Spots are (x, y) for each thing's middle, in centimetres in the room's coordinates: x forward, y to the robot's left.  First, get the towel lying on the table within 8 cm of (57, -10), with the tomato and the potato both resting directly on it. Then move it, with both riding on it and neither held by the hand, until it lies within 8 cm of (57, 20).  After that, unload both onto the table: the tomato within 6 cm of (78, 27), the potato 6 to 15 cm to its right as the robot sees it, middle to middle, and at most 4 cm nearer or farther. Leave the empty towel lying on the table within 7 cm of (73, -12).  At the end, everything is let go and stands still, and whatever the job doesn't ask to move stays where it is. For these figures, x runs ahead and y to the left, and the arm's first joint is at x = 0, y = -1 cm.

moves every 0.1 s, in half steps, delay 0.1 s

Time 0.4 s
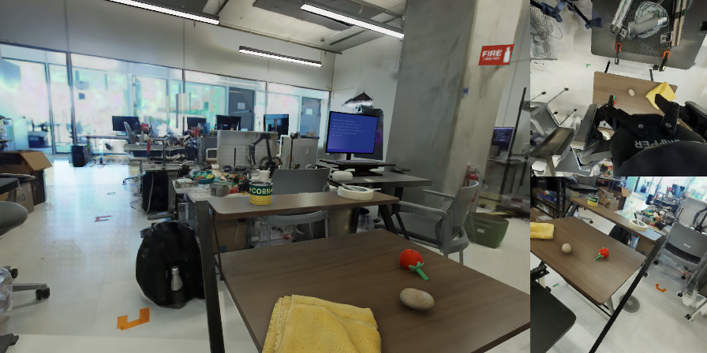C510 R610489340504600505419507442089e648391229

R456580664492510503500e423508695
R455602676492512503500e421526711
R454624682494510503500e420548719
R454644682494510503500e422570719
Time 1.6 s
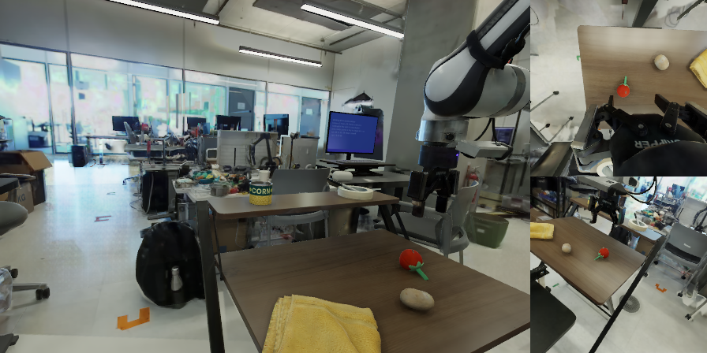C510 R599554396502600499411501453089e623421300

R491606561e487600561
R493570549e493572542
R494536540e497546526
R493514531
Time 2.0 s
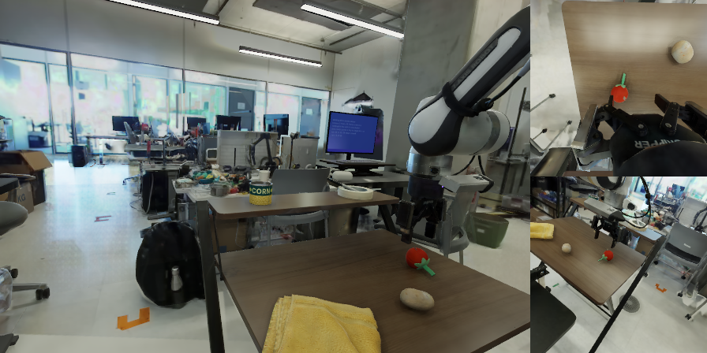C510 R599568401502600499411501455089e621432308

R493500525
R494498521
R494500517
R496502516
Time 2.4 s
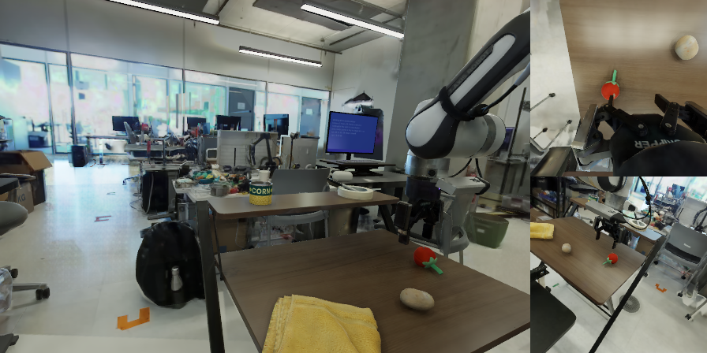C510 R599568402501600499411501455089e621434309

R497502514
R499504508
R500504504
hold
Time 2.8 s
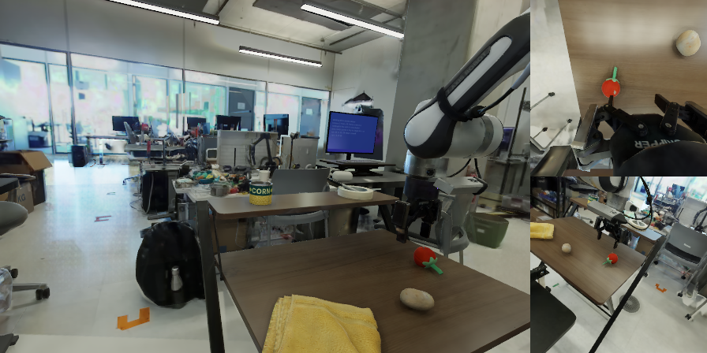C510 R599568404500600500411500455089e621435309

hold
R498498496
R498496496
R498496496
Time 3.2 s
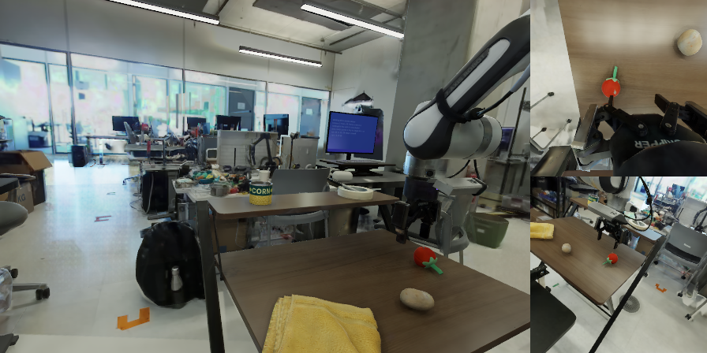C510 R598568404500600500411500455089e621436310

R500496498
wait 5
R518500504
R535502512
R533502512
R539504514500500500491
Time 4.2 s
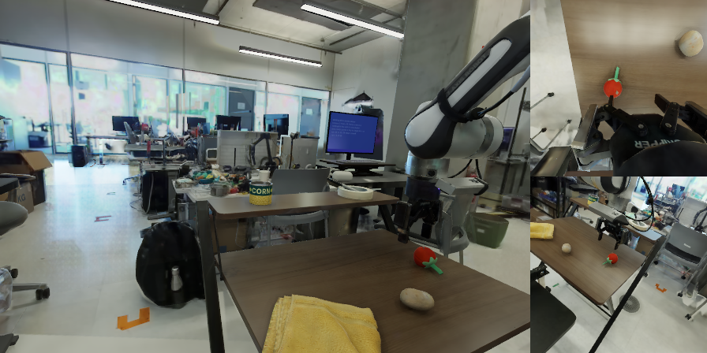C510 R601568405500600499411500455089e622436310

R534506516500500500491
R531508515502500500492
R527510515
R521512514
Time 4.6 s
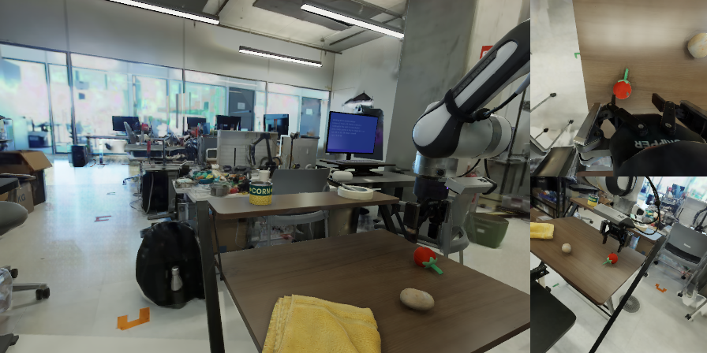C510 R607568406500600499411500455080e625436311

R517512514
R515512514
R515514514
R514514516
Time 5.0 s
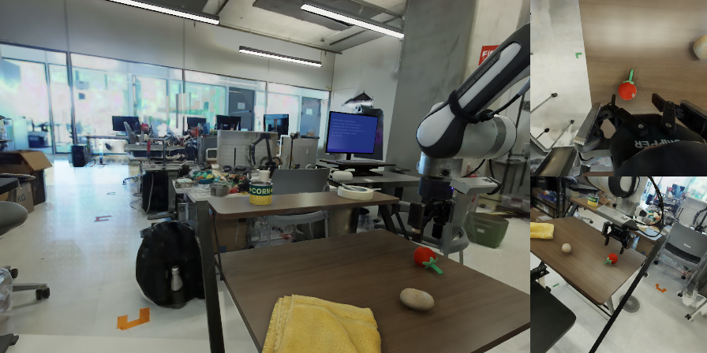C510 R610568407500600499411500455080e626436311

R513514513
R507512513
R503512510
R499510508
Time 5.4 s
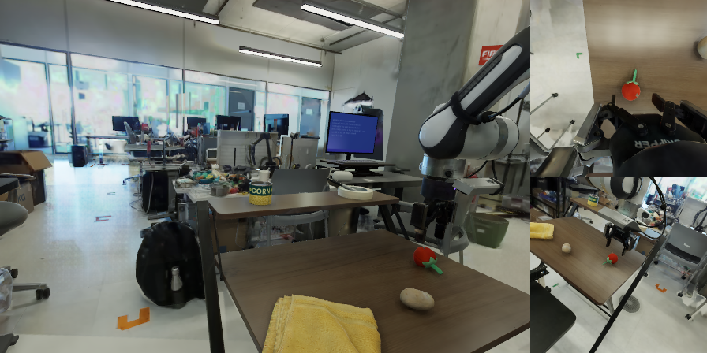C510 R612568408500600500411500455080e627437312

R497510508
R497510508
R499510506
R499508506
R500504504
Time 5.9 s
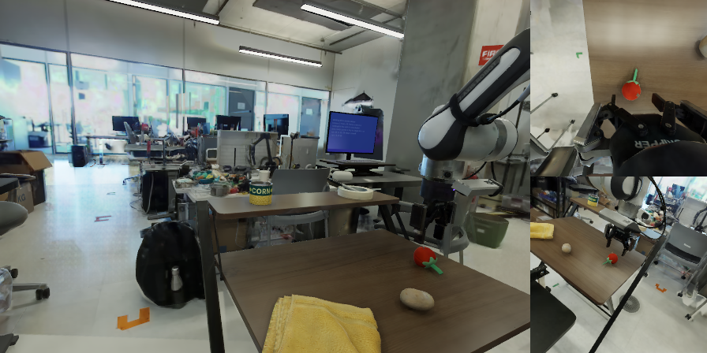C510 R612569409500600500411500455080e627437312

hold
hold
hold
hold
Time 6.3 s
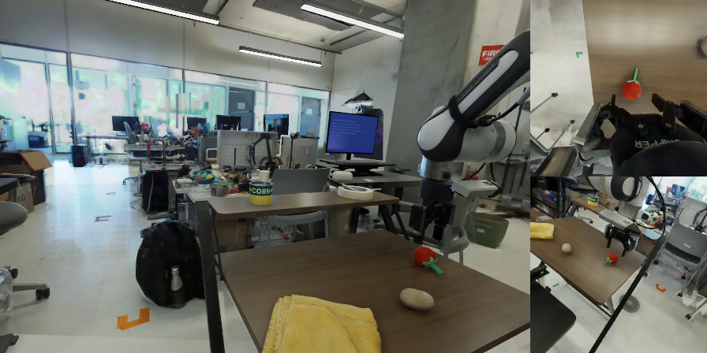C510 R612570409500600500411500455080e627439313

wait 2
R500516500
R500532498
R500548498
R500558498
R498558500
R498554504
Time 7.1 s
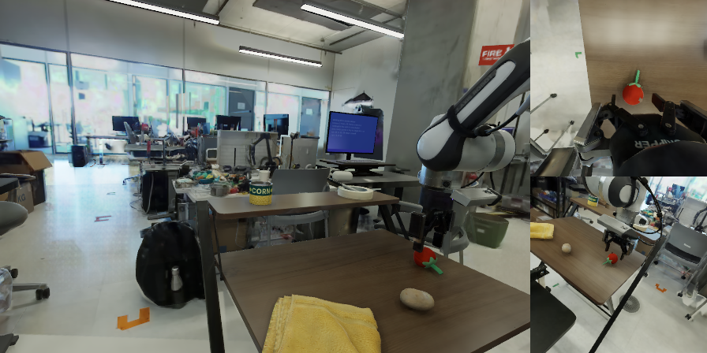C510 R612576408500600500411500455080e627441313

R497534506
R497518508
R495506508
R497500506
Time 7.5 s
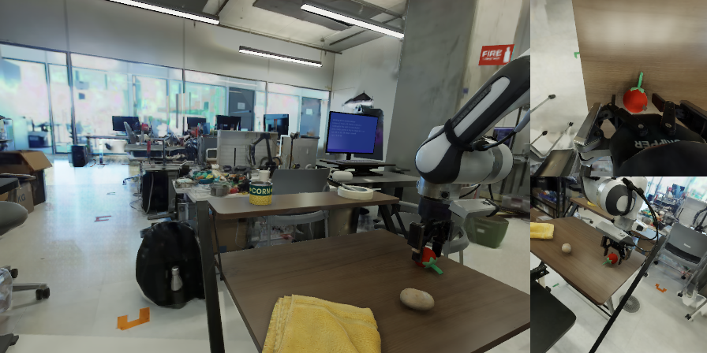C510 R612581408500600500411500455080e626445315

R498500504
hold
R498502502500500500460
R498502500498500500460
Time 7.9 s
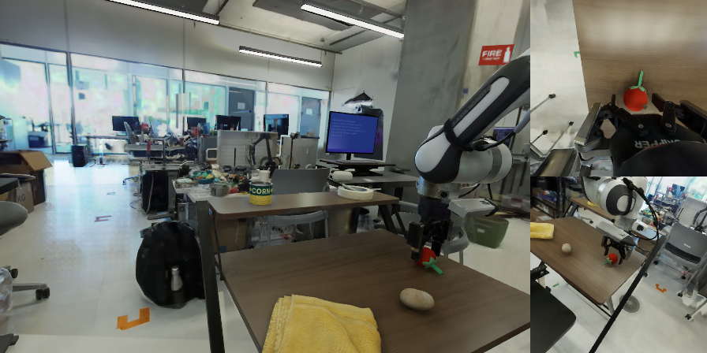C510 R612581409500600500411500455079e626445315

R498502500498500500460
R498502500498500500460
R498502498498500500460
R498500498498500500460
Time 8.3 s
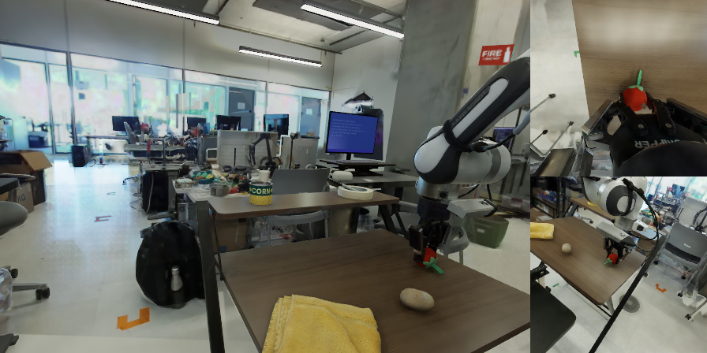C510 R612581409500600501411500455040e626446315

R500470496498500500461
R500440496498500500461
R489408487498498500461
R481384474
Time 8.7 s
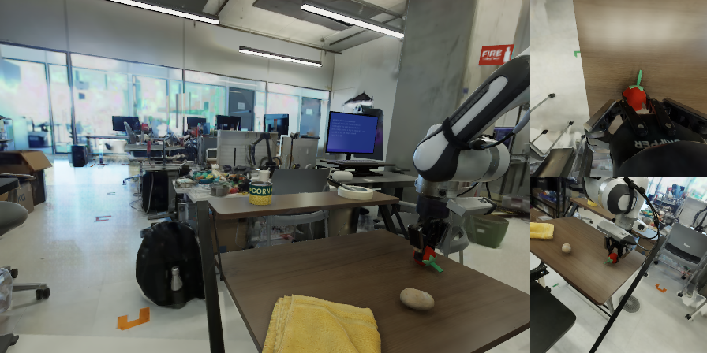C510 R611579410500600500411500455039e626444315

R465400452498490500490
R457428431498484498490
R453462414498480498490
R454482408498478498490
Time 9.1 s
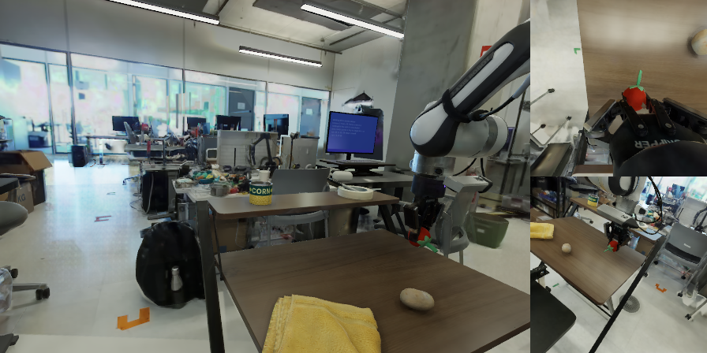C510 R603566407499600500414499450040e624436311

R455488413500476496490
R459488417502476496490
R458484421502476496490
R458482423502476496490
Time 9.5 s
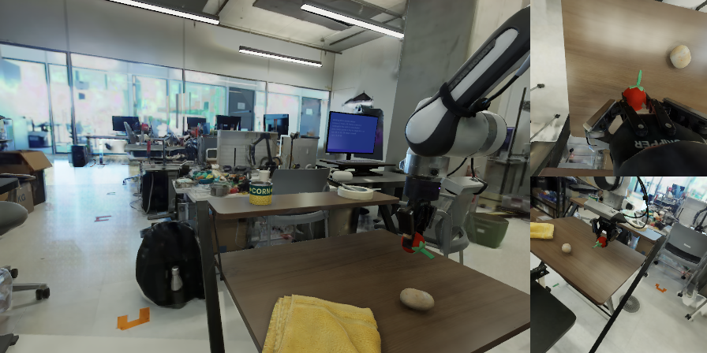C510 R593567397499600498420498441040e621431307

R458482423504474496490
R458482425504474496490
R458482423504474496490
R458482425504474496490
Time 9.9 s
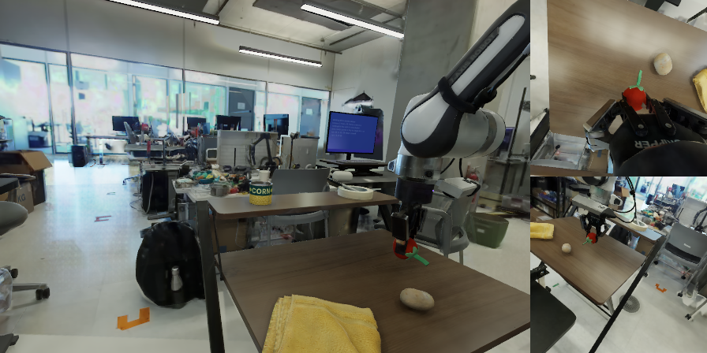C510 R585567390499600498426498433040e618429305

R460482425504474498490
R460484425504476498490
R460484425504476498490
R460484427504474496490
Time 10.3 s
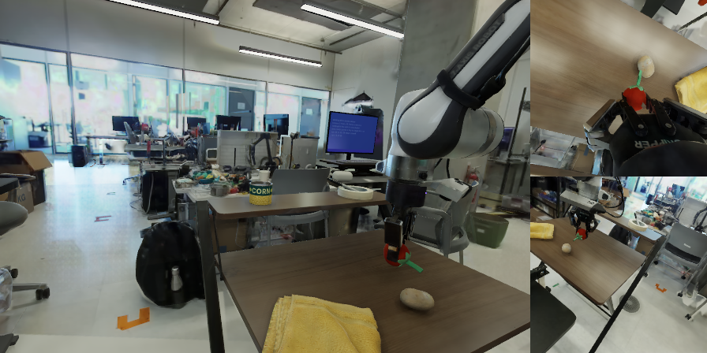C510 R576567381499600498434498425040e615426302

R460484427504474496490
R458482427504474498490
R457482429504474498490
R459484429506474499490
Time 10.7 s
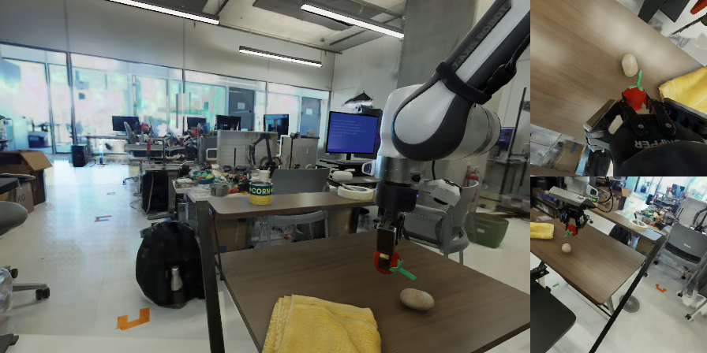C510 R566567372499600497443498418039e612424299

R461484429506474499490
R459484429506474499490
R459484429504474498490
R459484431504474498490
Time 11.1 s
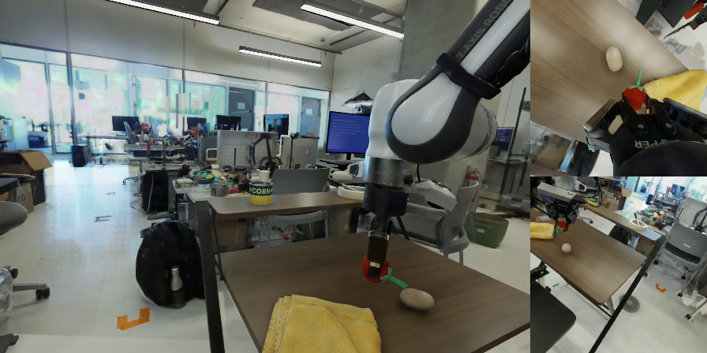C510 R557567364499600498453498412039e609423296

R459484431504474498490
R461486433506474499490
R461488433506474499490
R463490436506476499490
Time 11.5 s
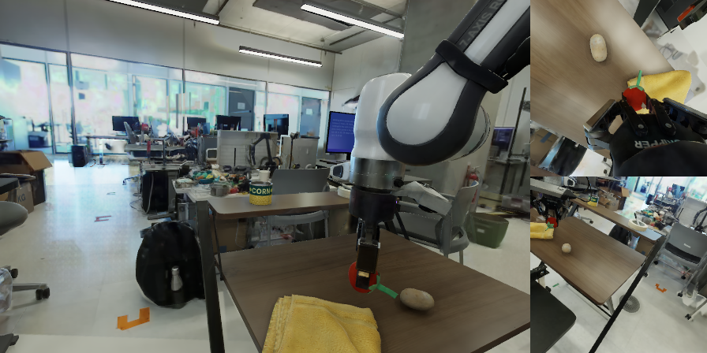C510 R546567354500600498465498406039e605422293

R479490449504480500490
R488502460504486500490
R497514472504490500490
R501522476506490499490
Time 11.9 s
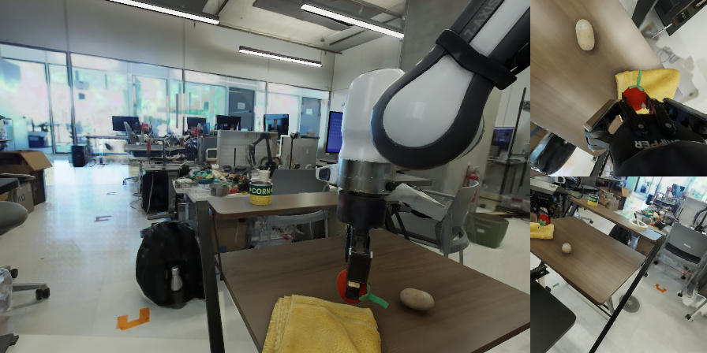C510 R541567349500600498471498404039e603422292

R500524478506492501490
R502526482506494501490
R505524487504496500490
R509522491
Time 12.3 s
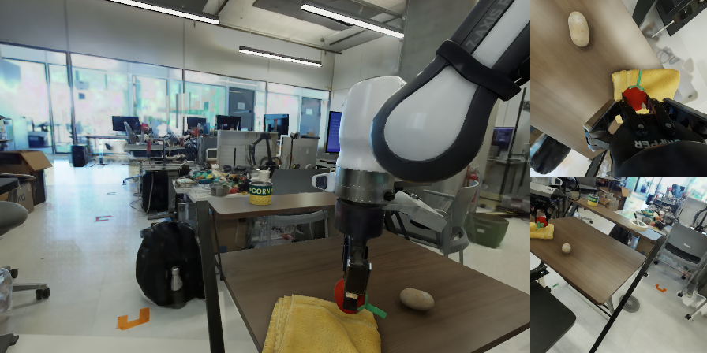C510 R540571346500600498474498403039e602424292

R511520495506498499490
R508520497506498499490
R508518499506498499490
R506514499506498499490
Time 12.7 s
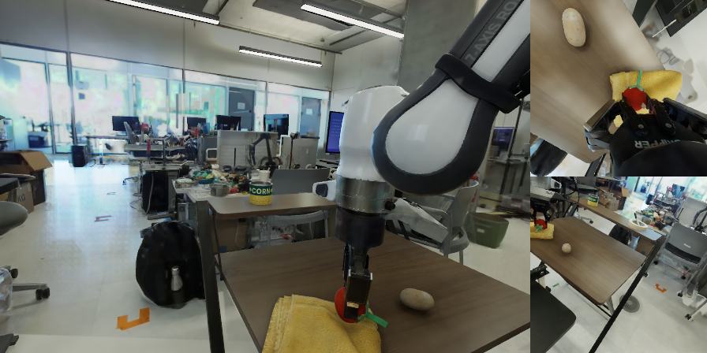C510 R540574345500600497474497403039e601425293

R506508501506498499490
R504504502506498499490
R504500504506498499490
R504500504506498499490
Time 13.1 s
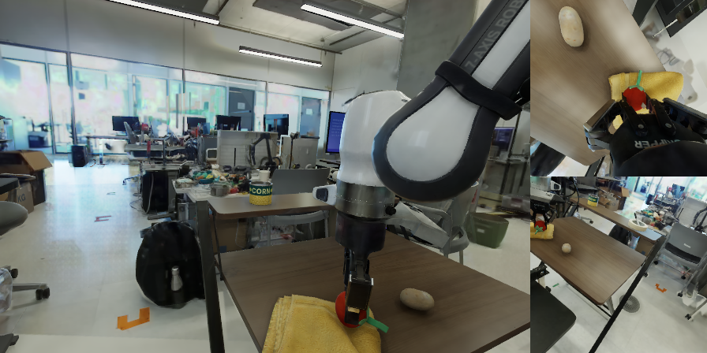C510 R540575345500600497475497403039e601426293

R506500505506498499490
R504500500
R504500498
R505500494
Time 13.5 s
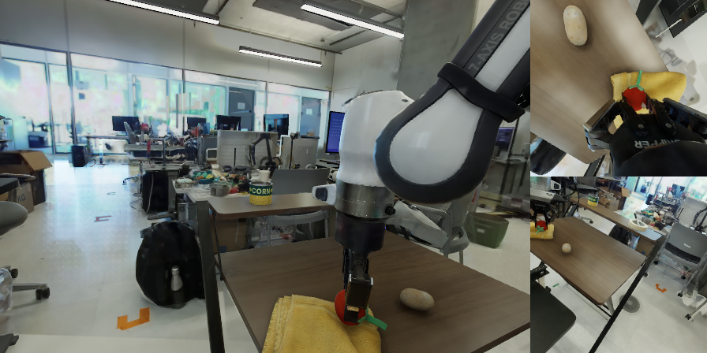C510 R540575346500600500476500403039e600426293

R505500494
R505500494
R504498496
R504496498
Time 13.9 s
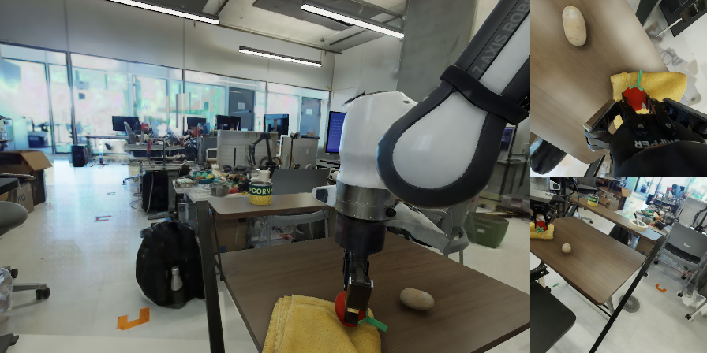C510 R541576346500600500476500403039e600426293

R502496498
R502496498
R502496498
R502496498
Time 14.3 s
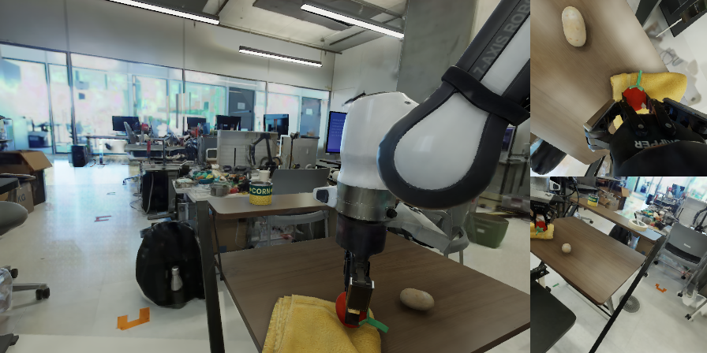C510 R541576345501600500476500403039e600426293

R502494500500500500527
R500494500500500500527
R500494500500500500527
R502496498500500500521
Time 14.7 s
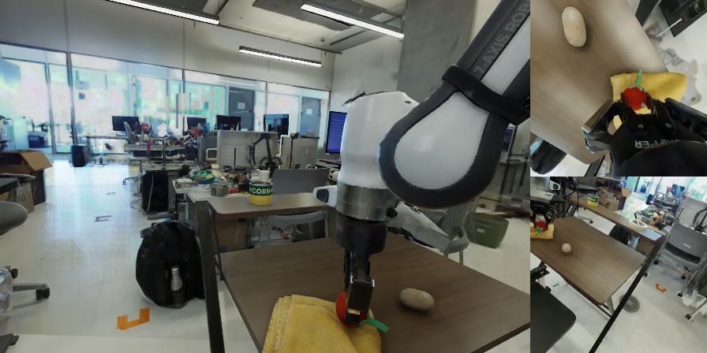C510 R541575346500600500476500403050e600426293

R502472498500500500512
R502448498
R506412501
R510384499
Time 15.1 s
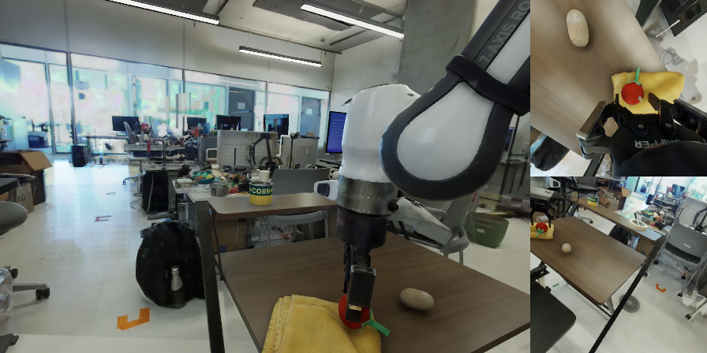C510 R541572346500600501476501403067e602423292

R532402503
R549432507
R565476513494500501500
R571510516492498501500
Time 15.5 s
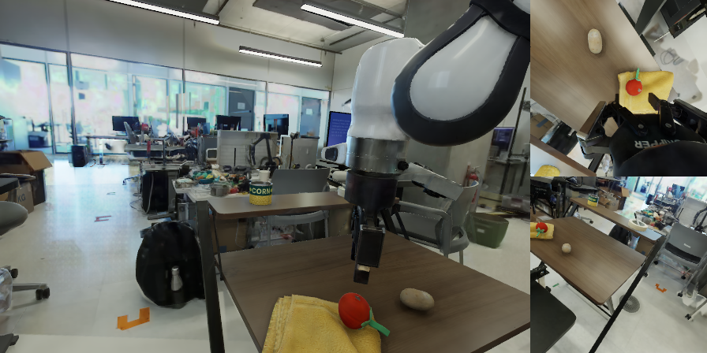C510 R546557350501600503474504403067e607415287

R567526517492498501500
R560530521494496503500
R554532524495496506500
R551534528495496506500
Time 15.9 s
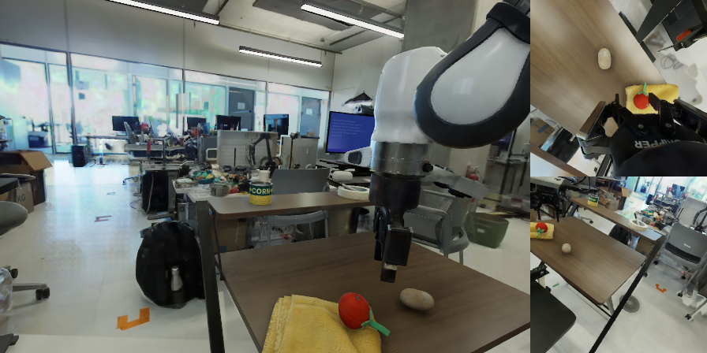C510 R556560352502600502474502404067e611414289

R551536530496496504500
R551538532498496504500
R551540534498496504495
R551540534497496506495
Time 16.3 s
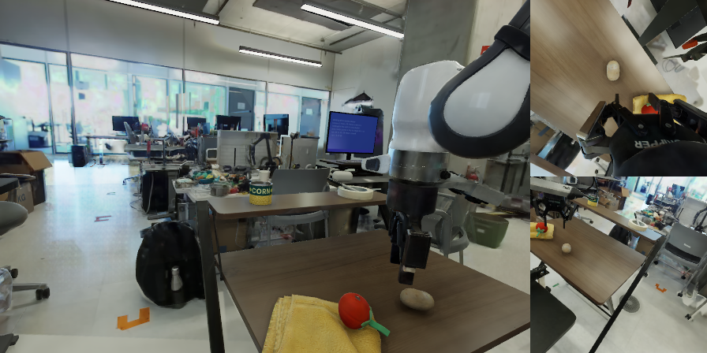C510 R566563356502600501474502404066e615415291

R533534526497496506500
R529532525498496504500
R524530523498496504500
R520528520498496504500
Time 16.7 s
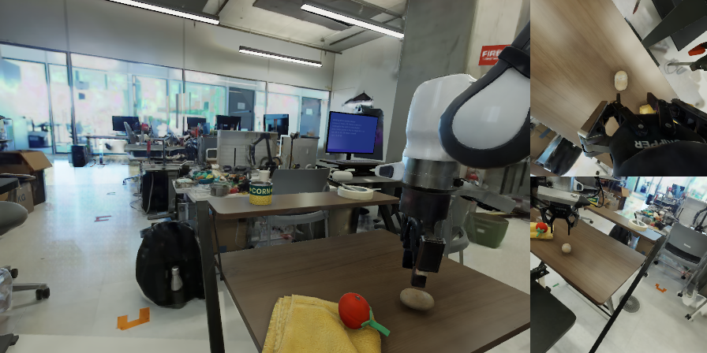C510 R574566360502600501473501404062e617416294

R518526520498496504500
R514526520498496504500
R512524519500496504500
R508524519500496504500
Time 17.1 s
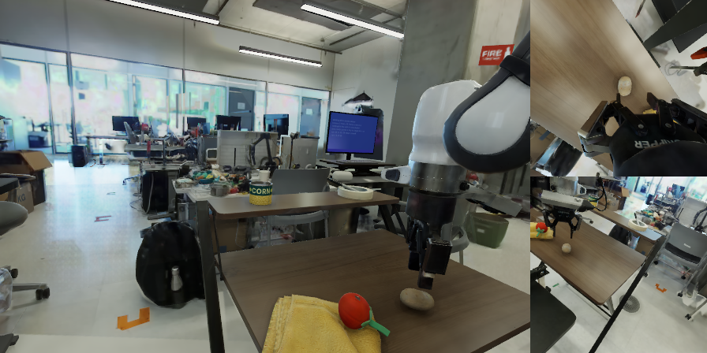C510 R578567361502600500473501404062e619417295

R508524519500496504500
R508524517498496504500
R508522517498496504500
R504520517498496504500
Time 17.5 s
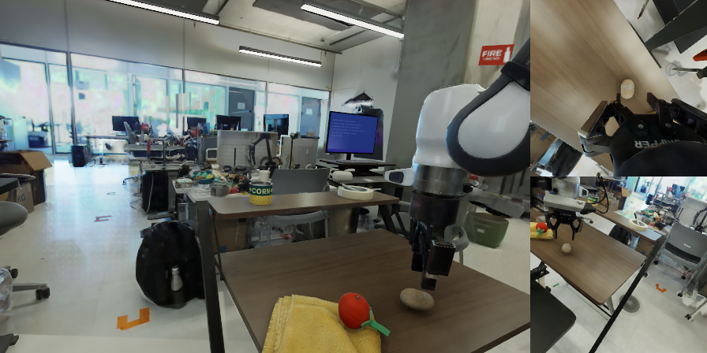C510 R580569362502600500473501404062e619418296

R498518516500496504500
R493518513500496504500
R491516513500496504500
R491518511498496504500
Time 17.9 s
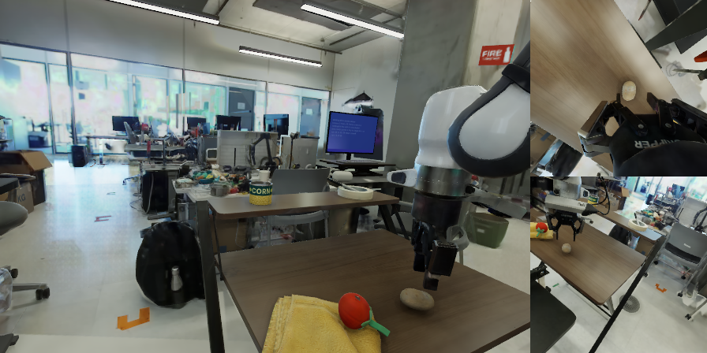C510 R581569363502600501473501404062e620418297

R493516511498496504500
R493516511
R491512511
R491506509
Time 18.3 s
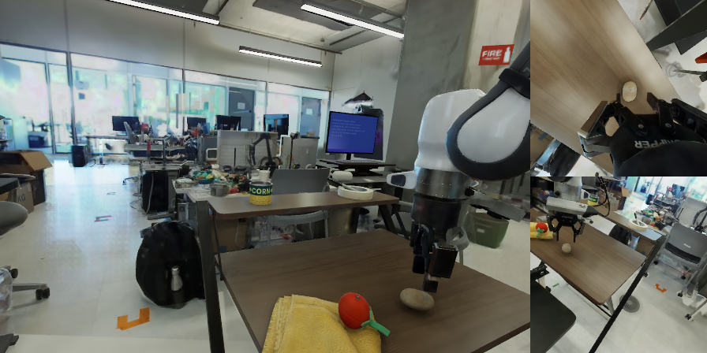C510 R581570363501600500475500403062e620419298

R491502505
R494498501
R498496498
R500496496
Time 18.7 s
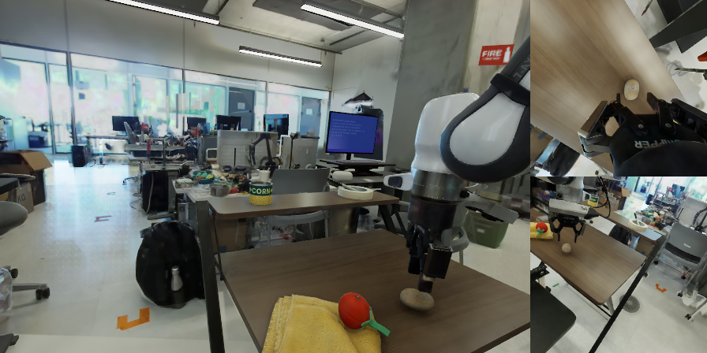C510 R580571365500600500475500403062e620420299

R502498496
R502498496
R502498496
R502498496
R502498496
R502498496
R502498496
R507512495
R511528495500504500500
R511546495
R508558497
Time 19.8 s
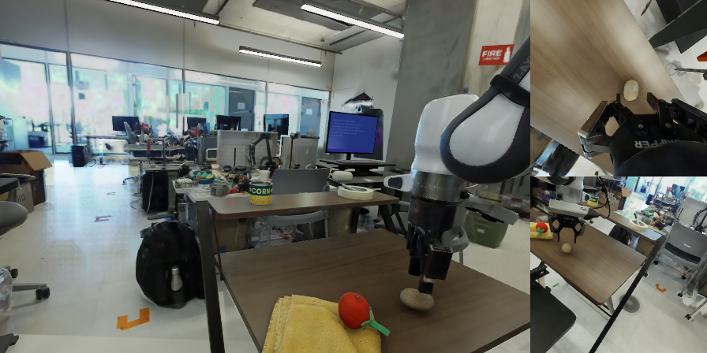C510 R581573364500600498475499403062e619421300

R504560502
R501558508
R498542514
R498526518
